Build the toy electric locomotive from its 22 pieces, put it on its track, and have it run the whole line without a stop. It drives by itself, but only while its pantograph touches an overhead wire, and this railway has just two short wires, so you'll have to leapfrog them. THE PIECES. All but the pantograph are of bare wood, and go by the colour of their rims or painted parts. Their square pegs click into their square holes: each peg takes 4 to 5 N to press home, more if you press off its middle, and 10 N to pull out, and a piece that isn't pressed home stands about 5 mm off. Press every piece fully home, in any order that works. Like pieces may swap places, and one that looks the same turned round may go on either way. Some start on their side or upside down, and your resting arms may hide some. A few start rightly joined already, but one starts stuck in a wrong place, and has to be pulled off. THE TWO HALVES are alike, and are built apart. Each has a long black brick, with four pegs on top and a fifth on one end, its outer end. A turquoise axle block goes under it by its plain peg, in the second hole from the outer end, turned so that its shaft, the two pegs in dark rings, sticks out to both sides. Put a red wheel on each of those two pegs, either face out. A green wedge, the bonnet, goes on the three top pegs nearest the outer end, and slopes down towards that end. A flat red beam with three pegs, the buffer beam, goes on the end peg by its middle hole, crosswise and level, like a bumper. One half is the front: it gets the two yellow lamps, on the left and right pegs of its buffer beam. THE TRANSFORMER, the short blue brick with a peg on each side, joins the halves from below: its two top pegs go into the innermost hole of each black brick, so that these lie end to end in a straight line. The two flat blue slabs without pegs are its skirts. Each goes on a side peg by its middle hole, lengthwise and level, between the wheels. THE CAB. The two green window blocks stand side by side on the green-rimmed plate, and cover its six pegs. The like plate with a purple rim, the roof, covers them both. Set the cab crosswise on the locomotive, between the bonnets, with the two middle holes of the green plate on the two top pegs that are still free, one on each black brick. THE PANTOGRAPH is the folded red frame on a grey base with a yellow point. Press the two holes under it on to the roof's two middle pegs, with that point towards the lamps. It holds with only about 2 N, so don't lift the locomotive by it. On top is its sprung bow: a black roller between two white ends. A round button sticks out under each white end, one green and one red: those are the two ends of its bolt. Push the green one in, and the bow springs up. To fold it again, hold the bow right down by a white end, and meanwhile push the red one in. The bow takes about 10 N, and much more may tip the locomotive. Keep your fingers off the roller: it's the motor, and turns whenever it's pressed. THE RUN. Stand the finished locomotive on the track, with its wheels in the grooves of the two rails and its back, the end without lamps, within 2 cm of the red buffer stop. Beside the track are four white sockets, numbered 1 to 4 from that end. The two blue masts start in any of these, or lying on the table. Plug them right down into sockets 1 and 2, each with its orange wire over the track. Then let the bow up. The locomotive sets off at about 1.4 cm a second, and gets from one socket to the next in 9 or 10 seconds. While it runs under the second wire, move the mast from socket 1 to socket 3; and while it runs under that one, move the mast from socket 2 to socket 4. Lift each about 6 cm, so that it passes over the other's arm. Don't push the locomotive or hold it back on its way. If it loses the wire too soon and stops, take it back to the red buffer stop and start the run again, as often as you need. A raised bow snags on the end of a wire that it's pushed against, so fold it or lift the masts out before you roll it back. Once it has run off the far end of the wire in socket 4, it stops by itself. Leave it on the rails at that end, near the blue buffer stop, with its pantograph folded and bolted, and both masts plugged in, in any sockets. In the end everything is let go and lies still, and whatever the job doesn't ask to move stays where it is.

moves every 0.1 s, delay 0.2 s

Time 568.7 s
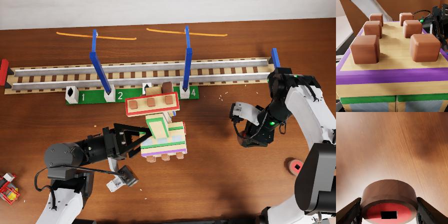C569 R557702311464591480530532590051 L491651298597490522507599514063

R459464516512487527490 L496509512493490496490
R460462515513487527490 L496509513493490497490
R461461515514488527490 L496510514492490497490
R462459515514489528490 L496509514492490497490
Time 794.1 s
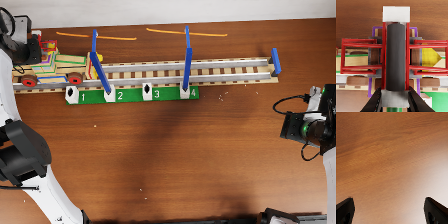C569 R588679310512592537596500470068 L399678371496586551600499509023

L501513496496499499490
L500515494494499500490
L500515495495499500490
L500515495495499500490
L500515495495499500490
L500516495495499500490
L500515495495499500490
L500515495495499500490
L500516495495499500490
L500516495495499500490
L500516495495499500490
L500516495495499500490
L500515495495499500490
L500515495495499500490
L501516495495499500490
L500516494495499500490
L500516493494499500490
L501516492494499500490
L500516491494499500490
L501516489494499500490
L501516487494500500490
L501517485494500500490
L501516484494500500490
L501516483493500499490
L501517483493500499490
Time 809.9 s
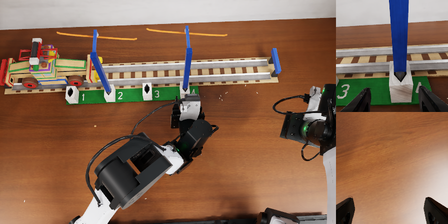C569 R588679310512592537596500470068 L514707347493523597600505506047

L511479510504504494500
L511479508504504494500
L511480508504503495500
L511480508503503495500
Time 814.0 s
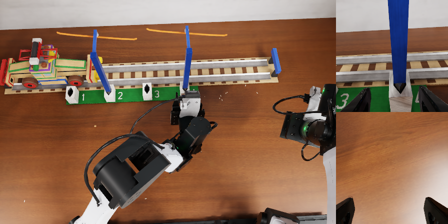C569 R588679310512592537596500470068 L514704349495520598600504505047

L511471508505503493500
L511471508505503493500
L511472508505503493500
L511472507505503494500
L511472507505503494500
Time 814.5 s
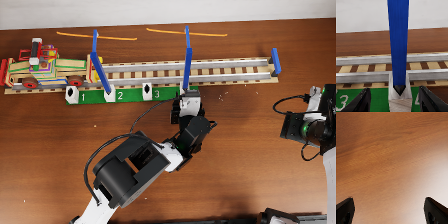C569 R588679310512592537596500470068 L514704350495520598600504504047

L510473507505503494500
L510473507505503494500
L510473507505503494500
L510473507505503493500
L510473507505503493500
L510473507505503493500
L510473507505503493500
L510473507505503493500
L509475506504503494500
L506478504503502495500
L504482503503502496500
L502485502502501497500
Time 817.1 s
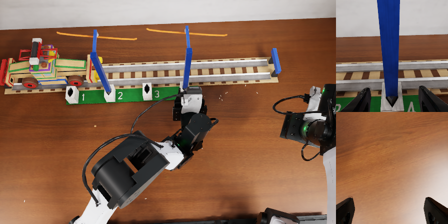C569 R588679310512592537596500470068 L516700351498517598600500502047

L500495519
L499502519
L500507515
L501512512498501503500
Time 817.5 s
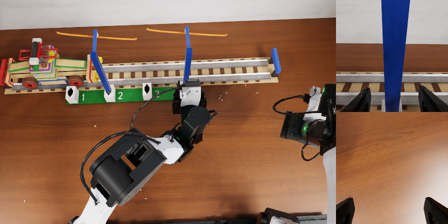C569 R588679310512592537596500470068 L516695357497514599600496504047

L501512511498501503500
L501510509498501502500
L501509505
L502508502
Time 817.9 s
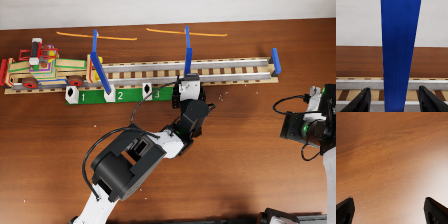C569 R588679310512592537596500470068 L515696361496514599600496504047

L502509501498501502460
L502509501498501502460
L502509501498501502475
L502509500499501500484
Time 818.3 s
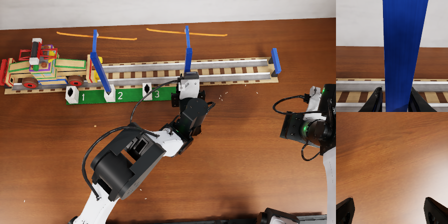C569 R588679310512592537596500470068 L515696362496514599600497504021

L502509500499501500484
L502509500498501500484
L503502502500501498490
L503496503501500497490
L503496503501500497490
L503496503501500497490
L503496503501500497490
L503496503501500497490
L503496503501500497490
L503496502501500497490
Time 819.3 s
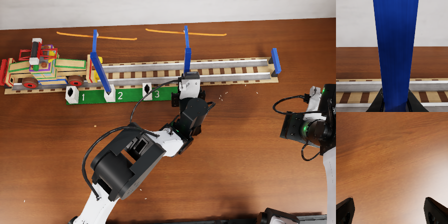C569 R588679310512592537596500470068 L515696362496514599600499504016

L503496502502501497490
L503496502502501497490
L503496502501501497490
L503496502501501497490
L503496502502501497490
L503496502502501497490
L503496502501501497490
L503481503504501495490
L502465504506501494490
L502466504506501494490
L502466504506501494490
L502467504506501494490
L502467504506501494490
L502466504506501494490
L502466504506501494490
L502466504506501494490
L502467504506501494490
L502466504506501494490
L502467504506500494490
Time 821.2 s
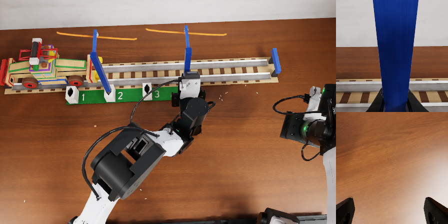C569 R588679310512592537596500470068 L515696362496515599600499504016

L503446506511500489490
L504426508516499485490
L504427508516499485490
L504428508515499485490
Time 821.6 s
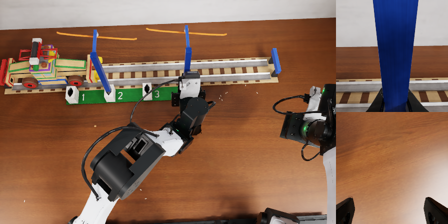C569 R588679310512592537596500470068 L515696362496515599600499504016

L504428508515499485490
L504428508515499485490
L504428508515499485490
L504428508515499485490
L504428508515499485490
L504428508515499485490
L503417506516499484490
L502417506516499484490
L503420505516499484490
L503429505515500485490
L502423503515500484490
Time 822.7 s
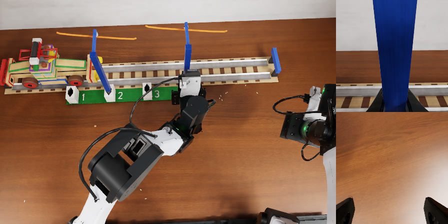C569 R588679310512592537596500470068 L515692362496513599600499505016

L503424503514501484490
L503427503514501485490
L504434502512502486490
L502452497507502492490
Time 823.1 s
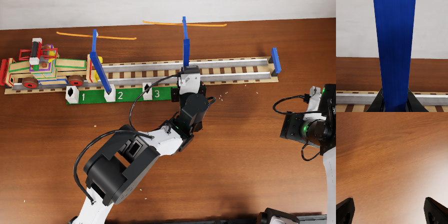C569 R588679310512592537596500470068 L514684363495508600600494506016

L498477492502502498490
L497492491
L498496491497502503490
L497497491495502505490
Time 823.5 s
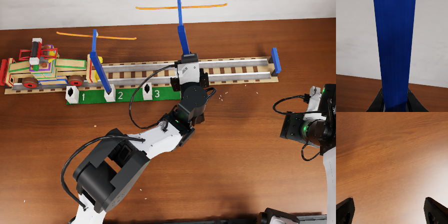C569 R588679310512592537596500470068 L515669364496499600598483504016

L488497484494501506490
L478496478495501505490
L466496475496500505490
L459497476497500504490
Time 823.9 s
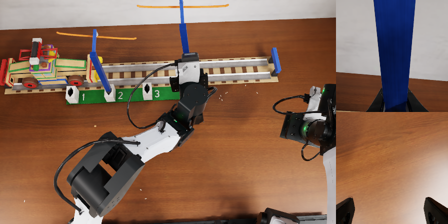C569 R588679310512592537596500470068 L514669362497505600599487503016

L459501479497500504490
L459505481498501505490
L460508481498502505490
L462509482498502505490
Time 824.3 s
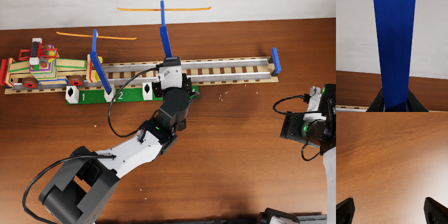C569 R588679310512592537596500470068 L501665356496506600599488505016

L462508484498502505490
L462507485499502505490
L463508486499503505490
L462509488499503505490
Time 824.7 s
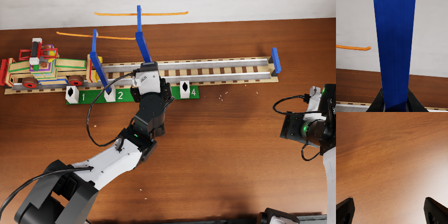C569 R588679310512592537596500470068 L487665353495506600599488505016

L462511489498503506490
L465511491498504506490
L466511489498504506490
L467511487499505505490
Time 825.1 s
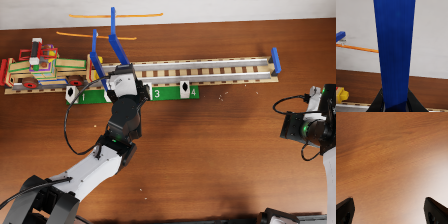C569 R588679310512592537596500470068 L472664351494505600599489507016

L469511486499505505490
L468511488498505506490
L468512489498505506490
L470513490498505506490
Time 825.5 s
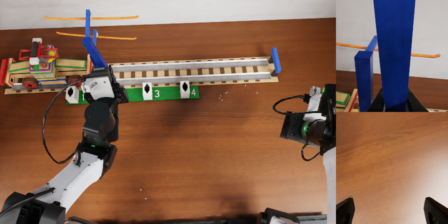C569 R588679310512592537596500470068 L458664349493503600599490507016

L470515494497506505490
L471514498497506505490
L473512499498506505490
L474514504498506505490
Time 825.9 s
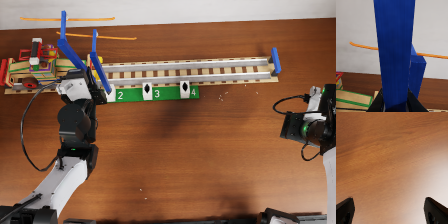C569 R588679310512592537596500470068 L443664349492503600599492508016

L474517510497507505490
L475520514496506505490
L480519516497506504490
L486513514499506504490
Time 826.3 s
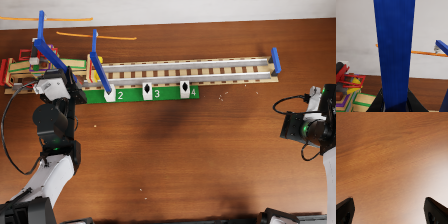C569 R588679310512592537596500470068 L430666350493503600600494508016

L490513513499506504490
L492514510499505503490
L495513508499504503490
L496512506498503503490
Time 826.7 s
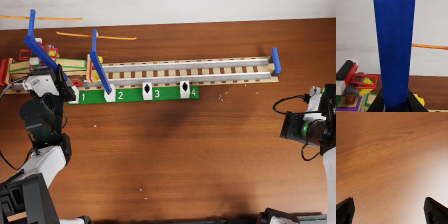C569 R588679310512592537596500470068 L422669354495503600600495505016

L497511505498502503490
L496510505499502503490
L495511505499502503490
L495513505499502503490
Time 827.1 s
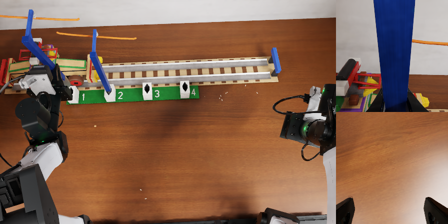C569 R588679310512592537596500470068 L420670355496503600600495504016

L497512504498502502490
L500509503498501502490
L502505503499501503490
L502505502499501503490
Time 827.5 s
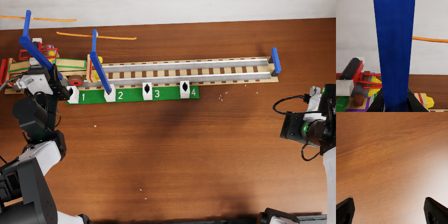C569 R588679310512592537596500470068 L417672356497503600600495503016

L503506502499501503490
L503507502
L503507502
L503507502
L503507502
L503507502
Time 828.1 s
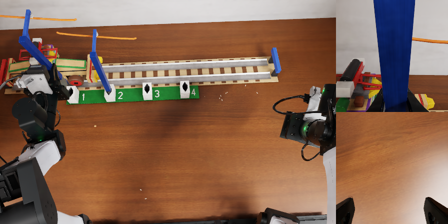C569 R588679310512592537596500470068 L417671356497503600600496503016

L503505501
L502503501
L502501500
L503501500
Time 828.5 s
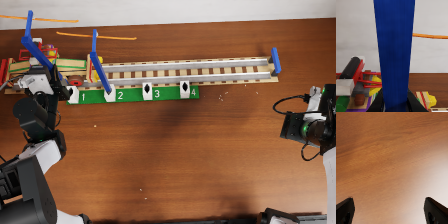C569 R588679310512592537596500470068 L417673356497504600600498503016

L503501501
L503501501
L502501500
L502501500
L502501500
L503501501
L503501501
L502501500
L502511501497501500490
L502521502495502501490
L502532503492502500490
L502538503491501499490
L502533501492501498490
L502528500493500498490
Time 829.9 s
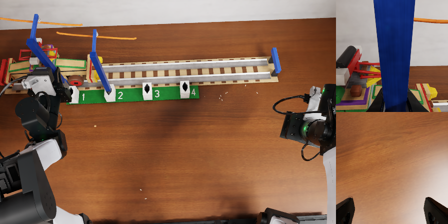C569 R588679310512592537596500470068 L417679357498509600600498502016

L502520499495500498490
L502518498496500498490
L504527492493500498490
L507537485490499498490
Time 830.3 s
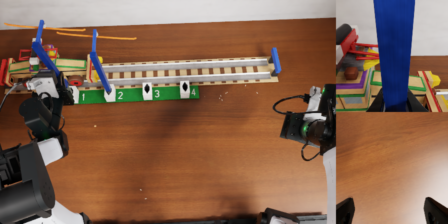C569 R588679310512592537596500470068 L417685358498514599600497502016

L509549480488499496490
L510563474485499495490
L509565475484499495490
L509575475480499493490
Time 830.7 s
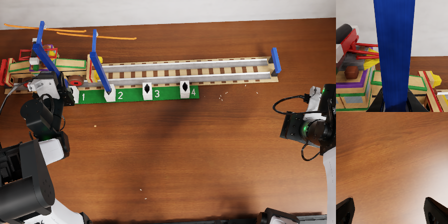C569 R588679310512592537596500470068 L417686357498511599600499503016

L509574475478499493490
L509572475478499492490
L509570475478499492490
L508570475478499492490
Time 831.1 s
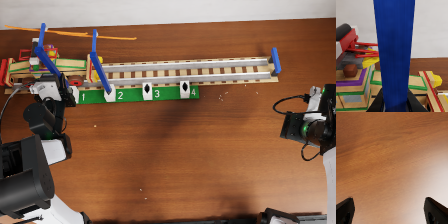C569 R588679310512592537596500470068 L418687357497509600600500503016

L508570475478499492490
L509570475478499492490
L509570475478499492490
L509570475478499492490
L508570475478499492490
L508571475478499492490
L509578474477499492490
L509578475477499492490
L508577475476499492490
L500500500500500500490
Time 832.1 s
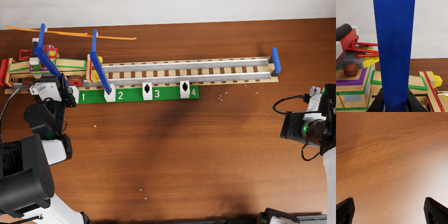C569 R588679310512592537596500470068 L418690357497510599600500503016

L500500500500500500490
hold
hold
hold
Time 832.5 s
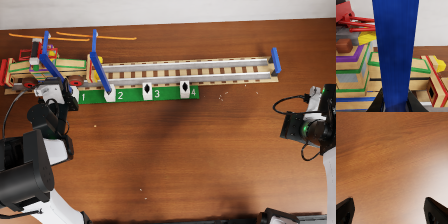C569 R588679310512592537596500470068 L418695357497515599600499503016

L500498500
L500498500
L498503499504500497490
L497508499508501494490
L497514496505500492490
L496520493500500491490
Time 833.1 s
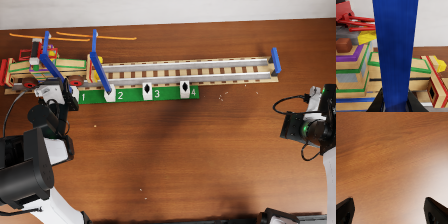C569 R588679310512592537596500470068 L418695357497512599600500503016

L500521493495499495490
L503524494491499499490
L505525496487499503490
L508524498485499506490
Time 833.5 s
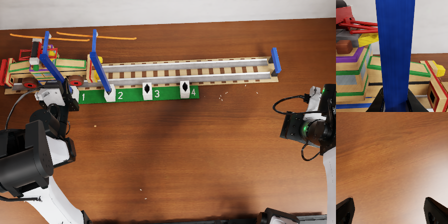C569 R588679310512592537596500470068 L417695357498506600600499502016

L504519496489498503490
L501515495494499499490
L500510495497499498490
L499506495498499498490
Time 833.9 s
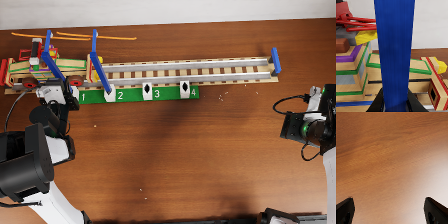C569 R588679310512592537596500470068 L418696358498511599600501502016

L500509492494499497490
L501512490490499496490
L501511490491499496490
L501511491493499497490
L501511491495499497490
